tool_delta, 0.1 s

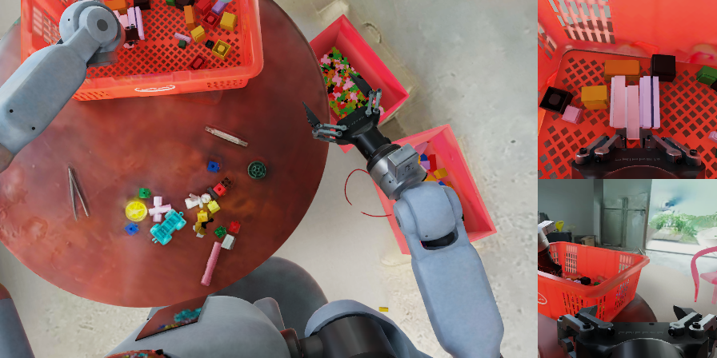R 106 803 323, -51 26 82, 84 -6 54, 101. L -330 977 507, -9 91 40, 98 0 20, 18. Camera 1561, 0 98 18, 100 0 0

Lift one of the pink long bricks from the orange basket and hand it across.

R522490503503505479478 L501500496500500501482
